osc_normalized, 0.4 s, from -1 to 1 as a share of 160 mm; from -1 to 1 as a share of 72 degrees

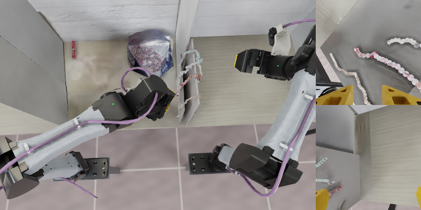R 274 -329 291, 52 31 -79, -1 -93 -37, 93. L 197 -78 205, 34 -58 -74, 62 -45 64, 25. Camera -28 -31 878, 30 -2 -95, -5 -100 0

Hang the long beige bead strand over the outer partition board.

[0.000, 0.000, 0.000, 0.000, 0.000, 0.000, -1.00, -0.042, 0.210, 0.191, 0.106, -0.319, -0.184, 0.43]
